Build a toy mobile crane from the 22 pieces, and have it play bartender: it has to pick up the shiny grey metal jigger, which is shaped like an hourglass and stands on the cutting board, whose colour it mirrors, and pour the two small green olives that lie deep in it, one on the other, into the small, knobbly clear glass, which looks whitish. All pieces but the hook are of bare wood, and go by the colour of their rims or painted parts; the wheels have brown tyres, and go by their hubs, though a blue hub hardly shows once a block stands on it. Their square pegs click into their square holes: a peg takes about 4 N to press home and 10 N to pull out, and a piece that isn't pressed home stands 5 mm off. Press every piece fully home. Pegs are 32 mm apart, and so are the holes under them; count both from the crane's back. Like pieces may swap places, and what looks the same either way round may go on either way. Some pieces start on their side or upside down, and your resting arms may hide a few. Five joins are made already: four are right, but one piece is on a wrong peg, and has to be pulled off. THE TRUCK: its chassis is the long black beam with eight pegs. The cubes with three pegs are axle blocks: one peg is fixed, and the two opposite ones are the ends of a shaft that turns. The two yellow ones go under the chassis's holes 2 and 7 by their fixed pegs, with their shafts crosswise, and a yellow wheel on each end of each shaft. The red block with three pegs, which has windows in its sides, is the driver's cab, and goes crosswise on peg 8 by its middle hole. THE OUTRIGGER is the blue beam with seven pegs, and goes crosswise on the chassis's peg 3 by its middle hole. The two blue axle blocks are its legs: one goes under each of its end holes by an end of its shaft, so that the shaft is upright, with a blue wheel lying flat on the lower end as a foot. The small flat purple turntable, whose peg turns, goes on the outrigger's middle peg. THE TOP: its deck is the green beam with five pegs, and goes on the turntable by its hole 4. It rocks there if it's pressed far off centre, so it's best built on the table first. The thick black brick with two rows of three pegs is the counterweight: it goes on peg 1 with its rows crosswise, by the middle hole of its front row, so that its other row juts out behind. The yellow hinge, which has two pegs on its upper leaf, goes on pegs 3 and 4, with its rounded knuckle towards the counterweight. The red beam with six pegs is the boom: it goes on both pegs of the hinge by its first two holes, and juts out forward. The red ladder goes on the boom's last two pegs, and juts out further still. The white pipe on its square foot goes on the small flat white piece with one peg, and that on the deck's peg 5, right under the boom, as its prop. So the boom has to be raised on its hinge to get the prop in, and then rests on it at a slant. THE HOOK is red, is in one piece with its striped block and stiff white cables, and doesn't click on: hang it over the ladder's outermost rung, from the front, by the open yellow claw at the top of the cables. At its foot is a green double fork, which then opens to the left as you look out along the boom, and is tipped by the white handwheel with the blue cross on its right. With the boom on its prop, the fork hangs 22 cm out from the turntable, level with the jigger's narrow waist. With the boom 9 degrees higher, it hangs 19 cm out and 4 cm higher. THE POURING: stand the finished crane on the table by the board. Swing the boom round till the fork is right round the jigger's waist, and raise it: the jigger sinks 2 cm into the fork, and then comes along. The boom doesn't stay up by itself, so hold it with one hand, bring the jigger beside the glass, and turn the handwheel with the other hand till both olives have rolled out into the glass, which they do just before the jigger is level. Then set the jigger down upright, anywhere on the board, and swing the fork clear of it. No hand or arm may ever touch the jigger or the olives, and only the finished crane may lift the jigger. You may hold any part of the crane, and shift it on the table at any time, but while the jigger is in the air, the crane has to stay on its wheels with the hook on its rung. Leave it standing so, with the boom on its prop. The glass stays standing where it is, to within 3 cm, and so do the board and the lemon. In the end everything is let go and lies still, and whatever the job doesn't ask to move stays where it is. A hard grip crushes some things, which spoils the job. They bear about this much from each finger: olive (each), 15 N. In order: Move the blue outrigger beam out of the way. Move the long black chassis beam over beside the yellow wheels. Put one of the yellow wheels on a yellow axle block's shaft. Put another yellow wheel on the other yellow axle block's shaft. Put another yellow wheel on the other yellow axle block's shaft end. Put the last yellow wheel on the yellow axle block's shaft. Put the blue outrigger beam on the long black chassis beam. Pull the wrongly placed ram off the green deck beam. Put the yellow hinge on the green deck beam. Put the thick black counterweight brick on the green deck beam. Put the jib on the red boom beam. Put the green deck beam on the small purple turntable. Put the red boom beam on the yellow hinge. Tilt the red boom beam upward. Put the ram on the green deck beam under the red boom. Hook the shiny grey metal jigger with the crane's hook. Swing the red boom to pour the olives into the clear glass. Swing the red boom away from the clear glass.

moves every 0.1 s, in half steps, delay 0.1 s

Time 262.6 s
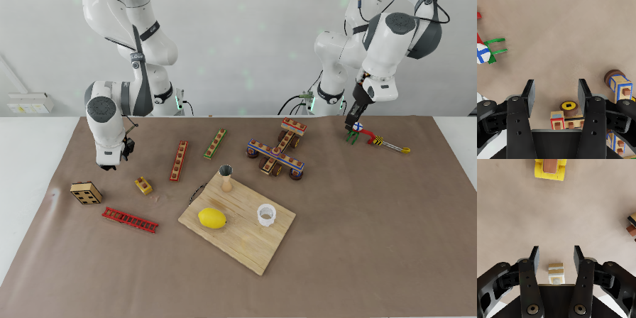C554 R400712392482597515435499424049e412589488 L600675409501600501436501423049e634590523

R603504423476518474500
R595512429480518476500
R576530445486516480500
R560540456490514484500
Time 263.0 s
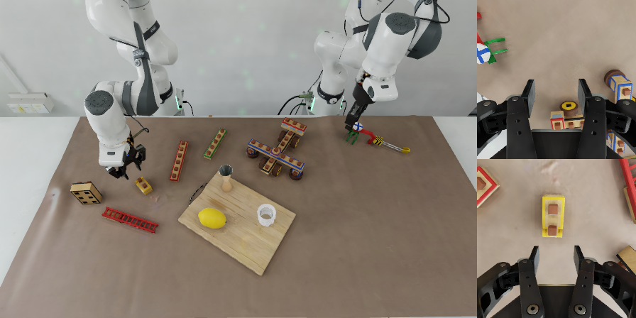C554 R414711382497600503430500429049e413589486 L600675409501600501436501423049e634590523

R538546474496510492500
R526546486498506496500
R520532492
R518520496
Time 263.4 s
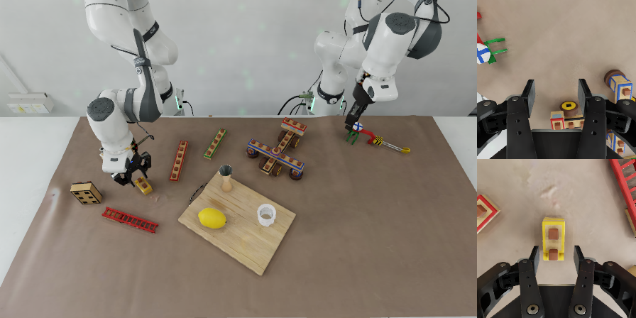C554 R416716379501600501428501431049e412590482 L600675409501600501436501423049e634590523

R516512498
R516506498
R516506500
R516506500
